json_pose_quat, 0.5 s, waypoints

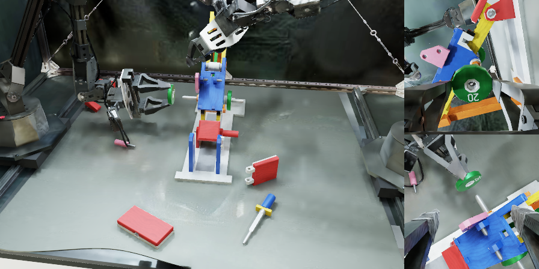R 100 29 229, 36 64 -68, 88 -48 1, 66. L 135 117 104, 0 -100 1, 30 -1 -95, 51. Camera -745 -87 587, 82 11 -56, 13 -99 0
{"right": {"position": [0.100, 0.029, 0.229], "rotation": [0.198, -0.787, -0.472, -0.345], "gripper": 0.066}, "left": {"position": [0.135, 0.117, 0.104], "rotation": [0.108, 0.107, 0.696, -0.702], "gripper": 0.051}}

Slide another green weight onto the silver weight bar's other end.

{"right": {"gripper": 0.067}, "left": {"position": [0.134, 0.105, 0.095], "rotation": [0.104, 0.103, 0.699, -0.700], "gripper": 0.011}}
